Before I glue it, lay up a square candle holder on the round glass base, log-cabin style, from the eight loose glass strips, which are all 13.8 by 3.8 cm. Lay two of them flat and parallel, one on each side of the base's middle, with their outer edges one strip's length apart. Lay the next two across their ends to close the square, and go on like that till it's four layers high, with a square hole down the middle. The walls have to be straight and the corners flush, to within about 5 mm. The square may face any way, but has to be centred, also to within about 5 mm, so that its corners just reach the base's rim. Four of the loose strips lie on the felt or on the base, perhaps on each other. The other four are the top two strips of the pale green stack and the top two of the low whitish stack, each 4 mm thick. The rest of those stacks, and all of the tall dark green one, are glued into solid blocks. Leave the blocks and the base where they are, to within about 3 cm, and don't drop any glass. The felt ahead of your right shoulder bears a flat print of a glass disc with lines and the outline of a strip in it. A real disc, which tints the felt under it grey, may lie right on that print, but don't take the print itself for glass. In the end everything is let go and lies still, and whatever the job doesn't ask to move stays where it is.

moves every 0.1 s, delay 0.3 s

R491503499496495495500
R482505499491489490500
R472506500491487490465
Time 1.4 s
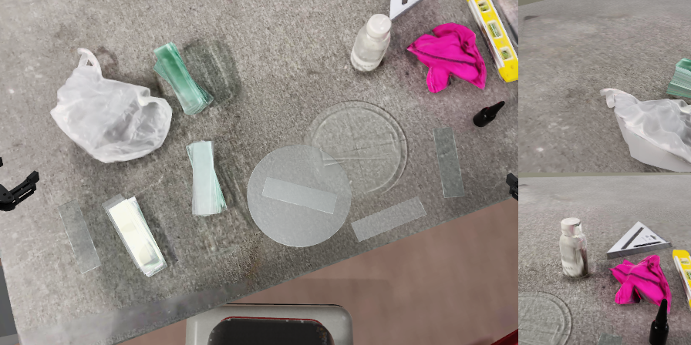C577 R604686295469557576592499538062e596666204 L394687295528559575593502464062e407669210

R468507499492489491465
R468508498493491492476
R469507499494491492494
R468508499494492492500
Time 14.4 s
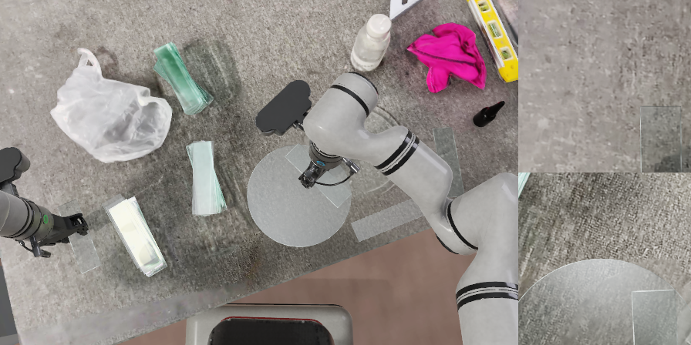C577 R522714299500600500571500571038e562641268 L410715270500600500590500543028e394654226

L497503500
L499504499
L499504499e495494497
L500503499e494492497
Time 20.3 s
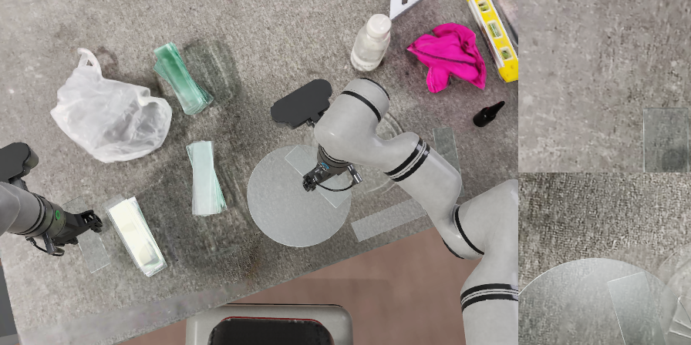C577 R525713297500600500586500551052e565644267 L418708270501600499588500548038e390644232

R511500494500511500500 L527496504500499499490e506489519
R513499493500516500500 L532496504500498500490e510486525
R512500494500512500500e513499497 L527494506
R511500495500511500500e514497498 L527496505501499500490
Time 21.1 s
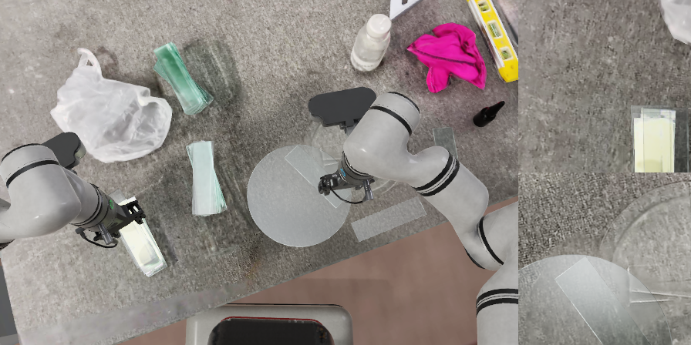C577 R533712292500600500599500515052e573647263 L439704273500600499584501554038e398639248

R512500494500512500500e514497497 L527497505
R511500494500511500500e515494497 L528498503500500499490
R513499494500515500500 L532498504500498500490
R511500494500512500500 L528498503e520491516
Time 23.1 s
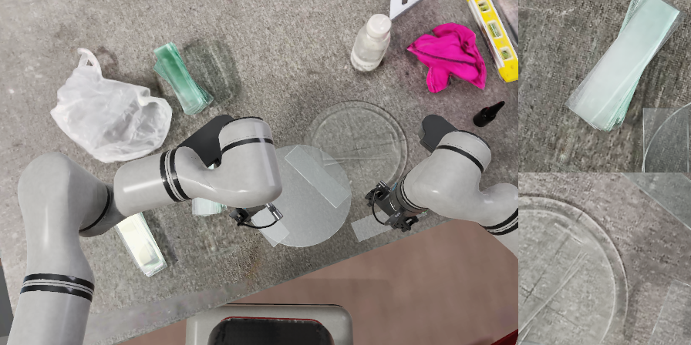C577 R552713281500600500571500430052e592647253 L495704281500600499575501566038e445632271

R504502498500511500500 L510511500500499500490
R503502498500510500500e505496498 L508510500
R502502498500508500500e506494499 L507508500500498500490
R502500499500504500500 L504504500
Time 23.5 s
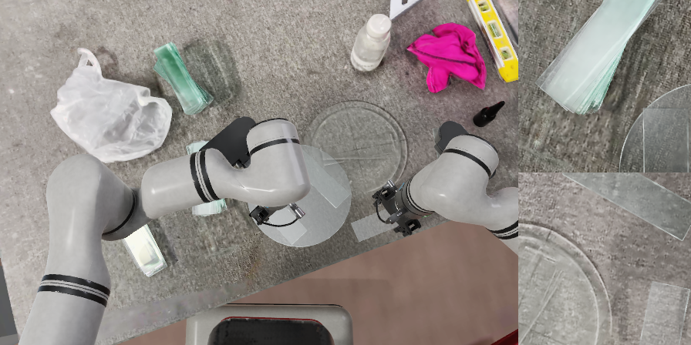C577 R554713280500600500558500419052e594646252 L502708281500600499573501568038e452633270

R501501500500504500500 L502503500
R501502500500506500500 L502504501
R501502500500507500500 L502505500501499500490
R500502499500506500500 L501505500
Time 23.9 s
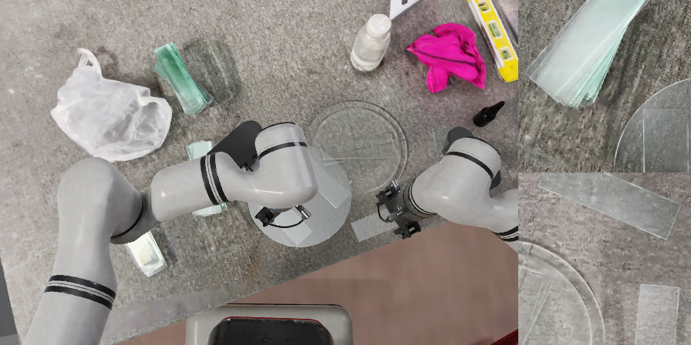C577 R555714279500600500551500414052e596645251 L504711281500600499572501569038e454635270

R500502499500506500500 L501506499500499499490
R500502499500506500500e503496500 L501505500
R500501499500503500500e503495500 L501502500
hold
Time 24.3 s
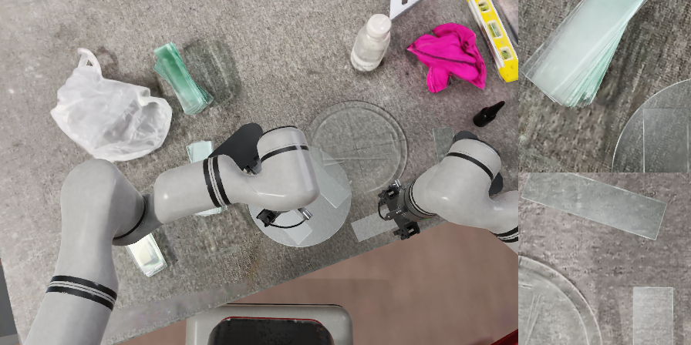C577 R555714279500600500542500409052e596646250 L504713282500600500571500570038e454636269

hold
hold
R500503501 L501503500
R500506501 L502506499
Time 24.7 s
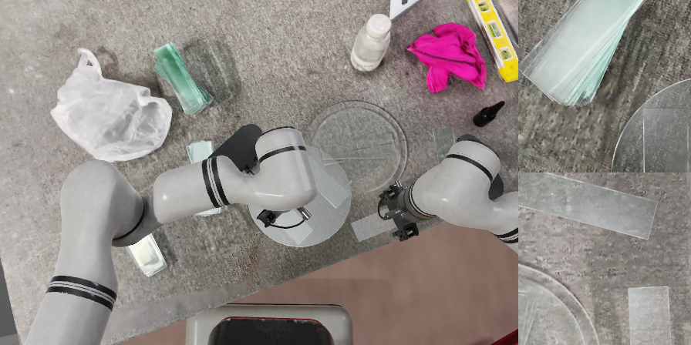C577 R555715279500600500538500407052e596645250 L504714282500600500571500570038e454636269

R501506500 L501505499
R500505499 L500504499
R500506500 L500505500
R499506500 L500505500
R499506499 L500504500
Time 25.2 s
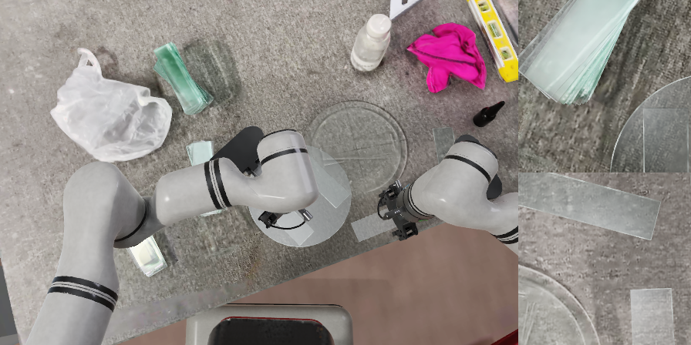C577 R555716279500600500538500408052e596646250 L505715282500600500571500570038e454637269

R499506499 L500505500e501496501
R500504499 L500503500e501496501
hold
hold
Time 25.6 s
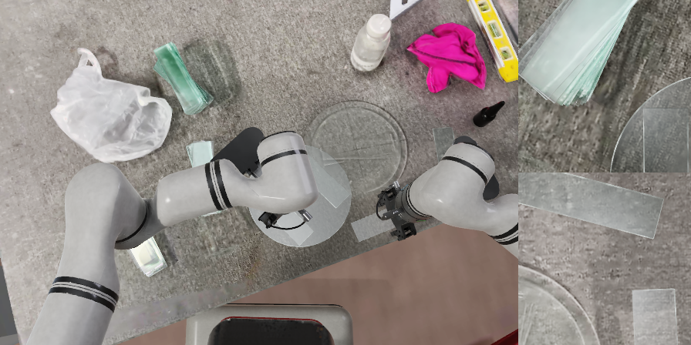C577 R555718279500600500538500408052e596646250 L505717282500600500571500570038e454638268

hold
R500501500500500500476 L501500500500499500514
R500500500500500500476 L501500500500499500511
R500500500500500500485 L500500500500500500508
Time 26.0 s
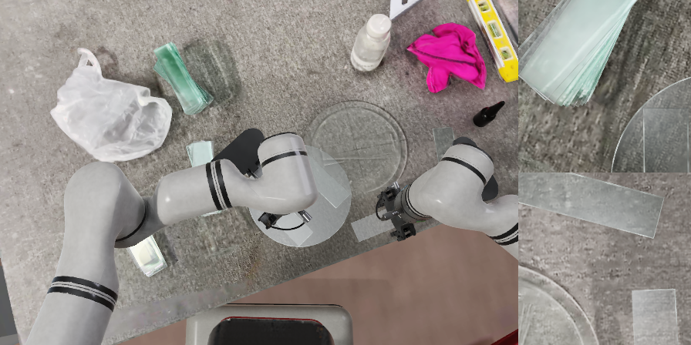C577 R555719279500600500538500408052e596647249 L505718281500600500571500570038e454637269

R500500499500500500491
R500500499500500500491
R500500500500500500491
R499494500 L500491500
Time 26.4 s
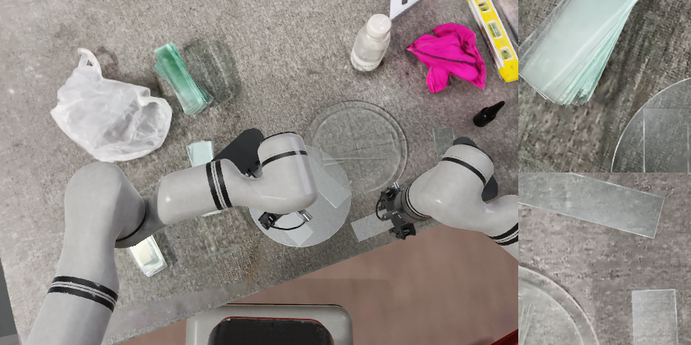C577 R555719279500600500538500408038e596647249 L505718282500600500571500571047e454637269

R499488500 L499482500
R495487502500498500490 L487477499500501500505
R492490503500496500490 L476476498500502501505
R491493503501496500490 L475481499500502501500
R488494503501495500490 L473486498
R484495502500495500490 L467490496500502500500
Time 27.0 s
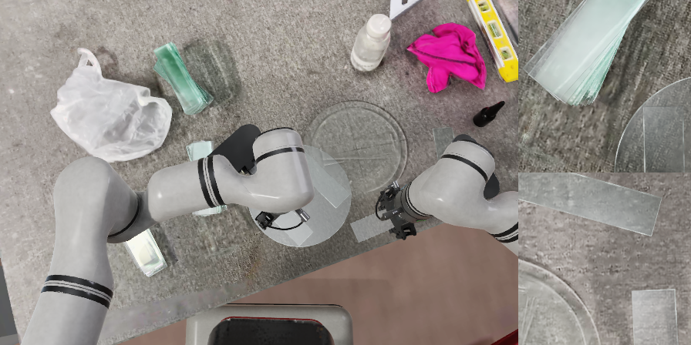C577 R554716279501600500540499408038e595646251 L502711281500600500572500569050e451634270

R482495502500495500490 L463491497
R481496502500495500490 L463493497500502501500
R481497503500495500490 L462494496
R481497503500495500490e488493512 L462495496500502500500
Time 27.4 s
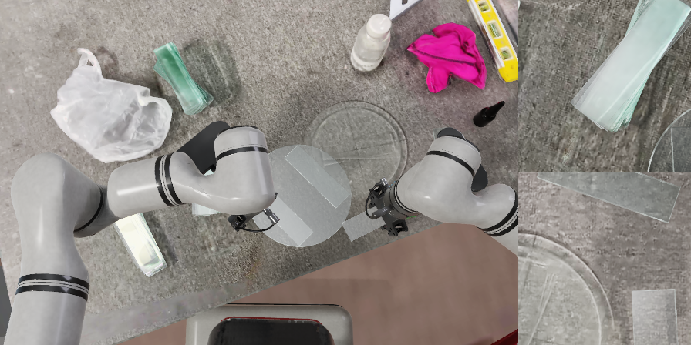C577 R549714280501600500546500411038e592645255 L491705279500600500574500567052e440633271

R481497503500495500490e488493511 L462496496
R480497504501495501490 L461496496499501501500
R481497503501495501490 L462496496499502501500
R482498503500495500490 L462496496500502500500
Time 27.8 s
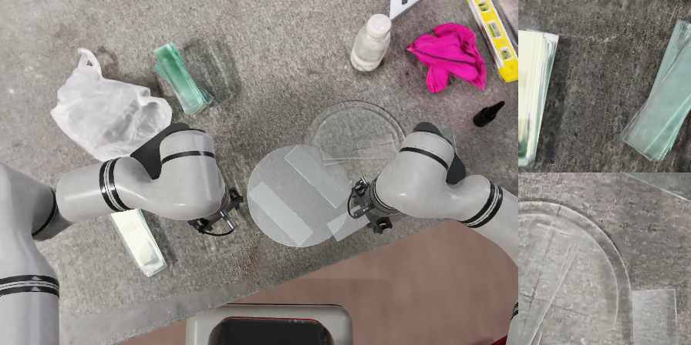C577 R542713281501600500552499414038e586643259 L477703277500600500577500564052e427633269

R483498503500495500490 L461497495500502500500
R483498502500495500490 L462497495
R485498502500495500490 L462497494500501501500
R486498502500495500490 L461498494500502501500
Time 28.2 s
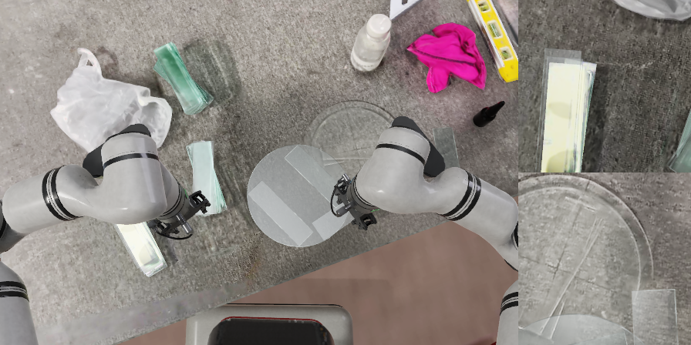C577 R535712282500600500557500418038e581642263 L463701276501600500579500561052e414632263

R488499502501495500490 L463499494
R492500501501497500490 L477500496
R494500501500497500490 L482504497499501500500
R493500502500496500490 L483506497
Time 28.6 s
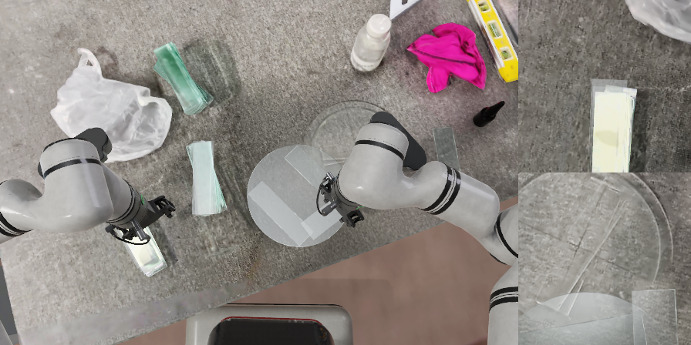C577 R529711282500600500562500422038e576641265 L448700274500600500581500558052e402630256

R492500502500496500490 L481507497500501501500
R494500501 L485505498
R496500501500498500490 L490504498
R496501501501498500490 L493505499500501500500
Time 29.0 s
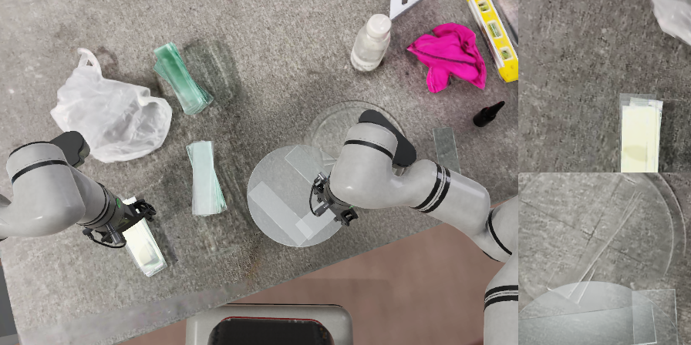C577 R527711283500600500566500425038e574641266 L440701272500600499582500557052e396630250

R496502500501497500490 L496506499
R497502500 L497506499
R497501501500498500490 L497506498499501500500
R498501502 L497507498
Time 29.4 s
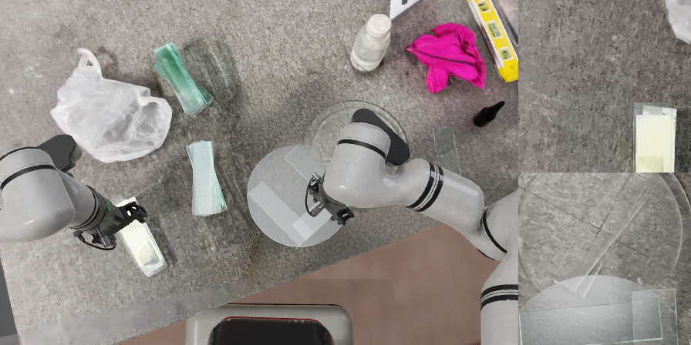C577 R525712283501600500568500427038e573641266 L437703272500600500583500555052e393631246

R497501501500498501490 L497507499
R498501501500497500490 L498506499500501500500
L499504499
L499502498
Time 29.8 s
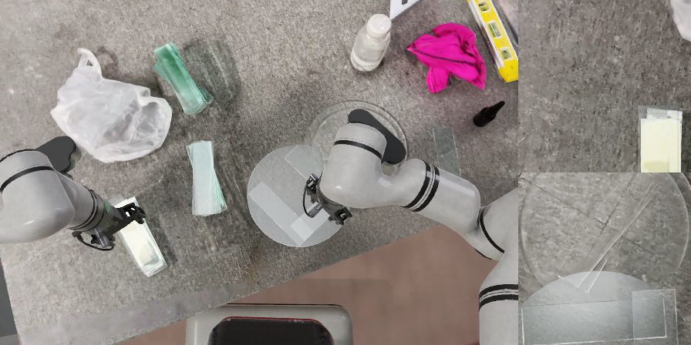C577 R524713283500600500570500428038e572641266 L436705272500600500584500554052e393632245

hold
hold
hold
hold
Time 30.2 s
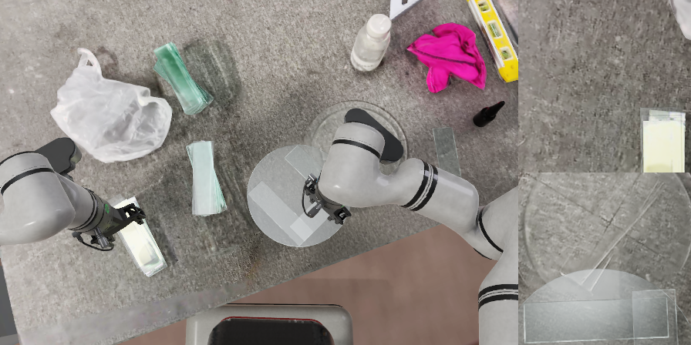C577 R524713283501600500571499430038e571641267 L435707272500600500584500554052e392632244

R497502498 L500504499
R495504496 L501507499
R496504497 L501505500
R498504498 L501504500
R498504498 L500505500
R498505498 L500506500500499500500
R499505499 L500505500
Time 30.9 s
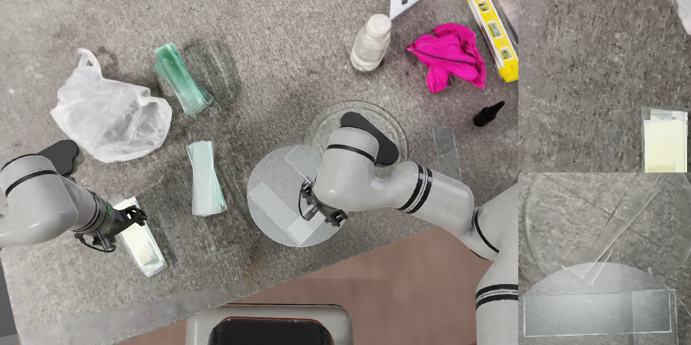C577 R523714282501600500572499430038e571642266 L436708272500600500585500553052e392634244

R500506499 L500504500
R500506500 L500504500
R500503500 L500502500
hold
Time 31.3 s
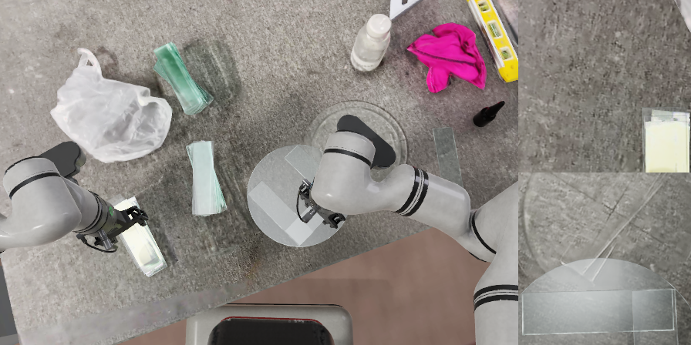C577 R522715282501600500572500430038e570643266 L436710272500600500584500554052e392634244

hold
hold
R501501500500501500514 L500500500499499500477
R501501500500501500510 L500500500499499500477
R500500500500500500507 L500500500500500500484
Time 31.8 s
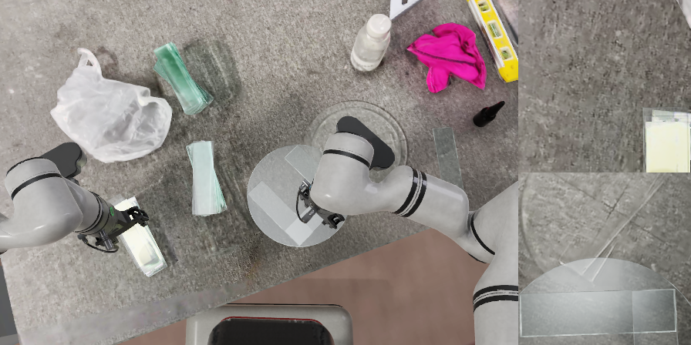C577 R522717282501600500571500430038e570643266 L436711272500600500584500554052e393635243

L500500500500500500492
L500500500500500500492
L500500500500500500492
R500494500 L500494500
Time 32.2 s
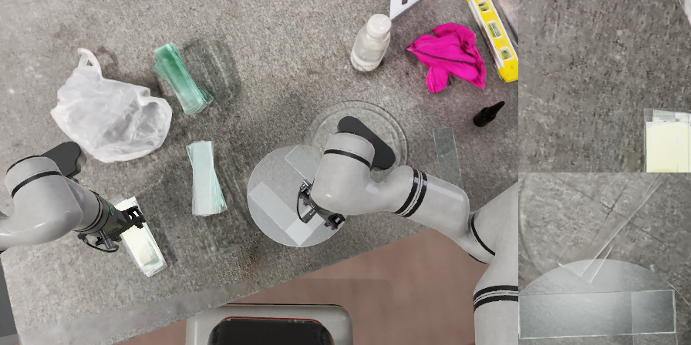C577 R522717282501600500571499430048e570643266 L436711272500600500584500554038e393635244

R501488500 L500487500
R511486505501496500500 L510481505500508500490
R521488509501491500500 L519480508500516500490
R530493512500490500504 L529485512501518500490
R533496513500491500500 L533492513501516500490
R526498510500495500500 L528496510500512500490
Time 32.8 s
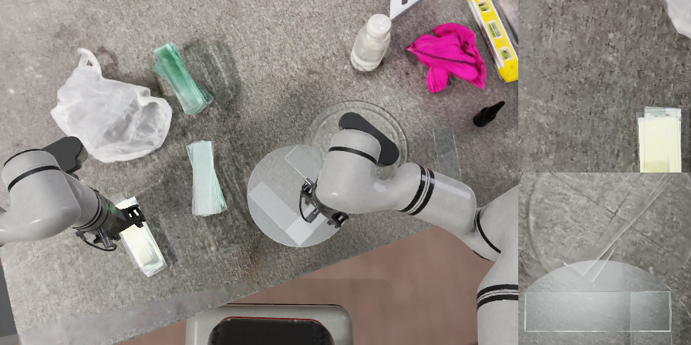C577 R524713282500600500575500434048e572641266 L438706272500600499588501548038e394632247

R526499510500494500500 L528498510500512500490
R529499512500492500500 L531500511500515500490
R526499510500495500500 L528500510500513499490
R525499510500494500500 L528500510500512499490
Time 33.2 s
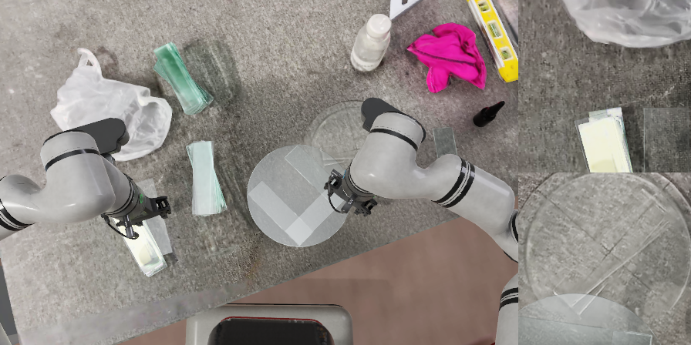C577 R535711287500600500583500445051e581639264 L449703277499600500596501530038e403631257

R529499511500492500500 L531501512500514500490
R527499510500495499500 L529500510501512500490
R526499510500494500500e511500493 L529500509500512500490
R528499512500491500500e512499492 L532501511500515500490
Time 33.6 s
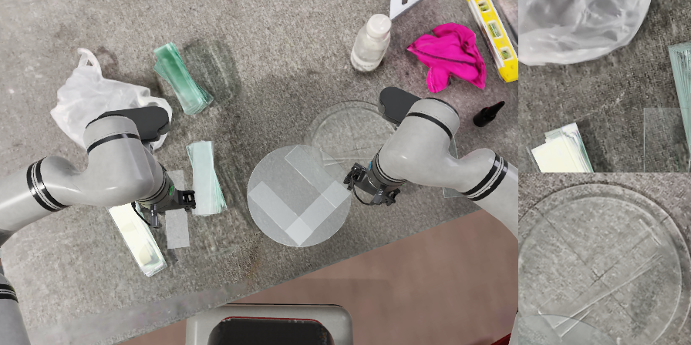C577 R543711290500600500589500454051e587637262 L458703281500600499599501514038e411631263

R527500509500495499500 L529500510500512499490e528503509
R526500509500495500500 L529501509500512500490e529503507
R529499511500492501500 L531502511500514500490
R526499510500494500500 L529501508500512499490
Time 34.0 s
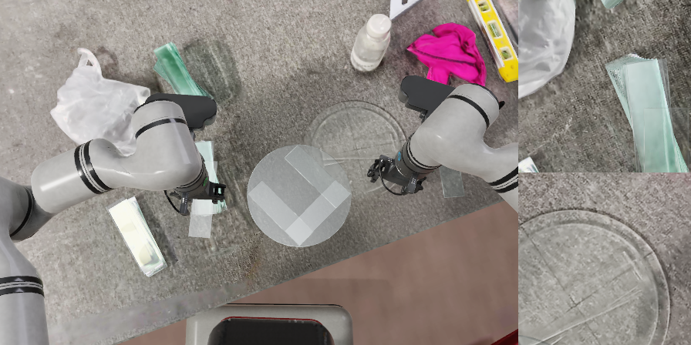C577 R556711295500600500594500466051e592635259 L472703286500600500600500492038e424630269

R525499510500494500500 L528501509500512500490
R528499511500492500500 L531502511500515501490
R526499510501495500500 L529501509501512500490
R523499509501494500500 L527504508501512500490
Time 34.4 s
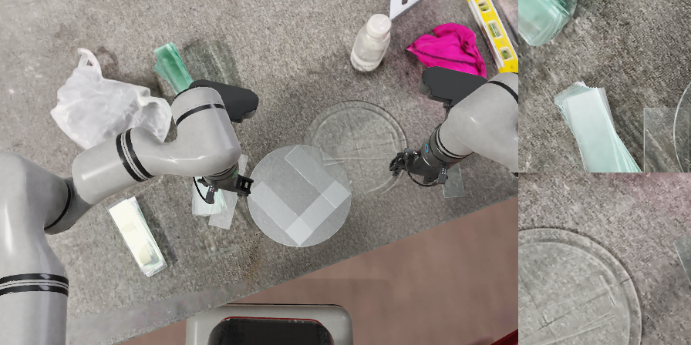C577 R564711299500600500597500475051e596633257 L482703290500600499597500478038e434630271

R523500509500492500500 L526507509500513500490
R523500508500494500500 L526506508500511499490
R517501507500494500500 L519508505500511500490
R514502506500494500500 L514509504500511500490
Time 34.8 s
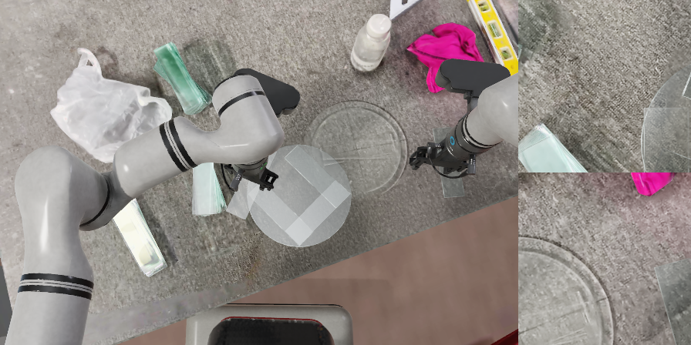C577 R574711302500600500599500487051e598631256 L492704294499600500592501460038e446627272

R511502505500495500500 L511509502500509500490
R509502504500496500500 L509507502500507500490
R506501502 L505504501500505500490
R504502501501497500500 L503504501501505500490
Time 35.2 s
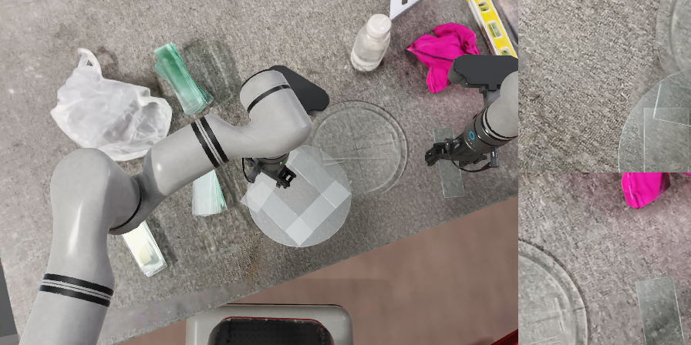C577 R582712306500600500600500498051e598630256 L500708297500600500583500444038e455627271

R504503501501496500500 L502505501501506500490
R505504501500497499500 L502506500500507500490
R505504501500497499500 L501506501500506500490
R503504501500496500500 L501506501500505500490
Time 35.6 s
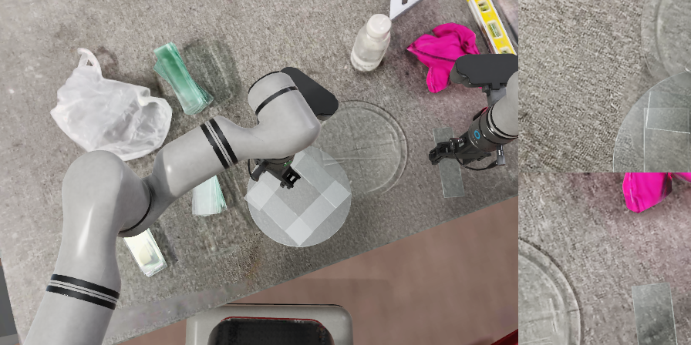C577 R583713307499600500600501503051e598630256 L502710297500600500578500438038e458628270

R503504501500496500500 L501506500500506500490
R502503500 L500504500500504501490
L500502500
hold
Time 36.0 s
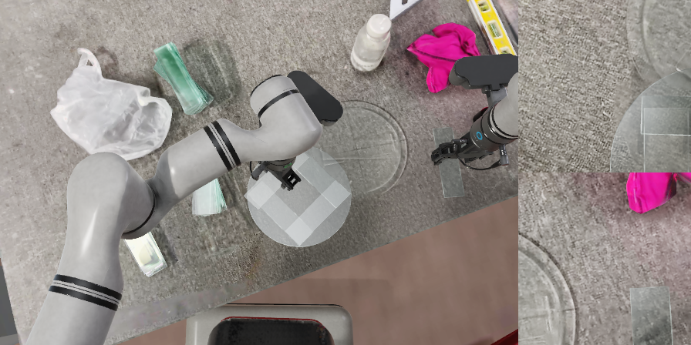C577 R585714307500600501600500508051e598631256 L503712298500600500573500432038e458628270

hold
hold
hold
hold
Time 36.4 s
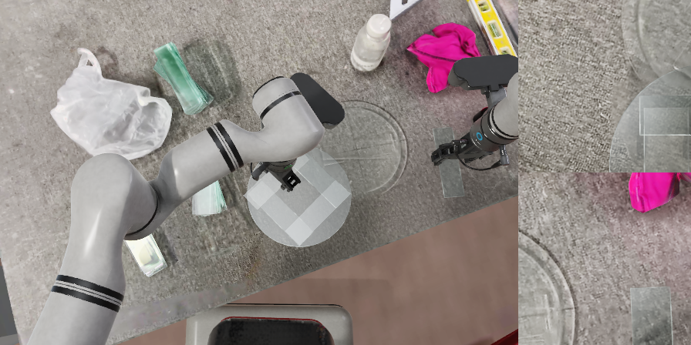C577 R585715307500600501600500509051e598631256 L503713297499600500571500430038e459629270

R500504500 L503502503
R500507500 L505504504
R500506499 L505503502
R501505500 L504503501
R501505500 L503504501
R500505500 L503504501
R499505500 L502505500
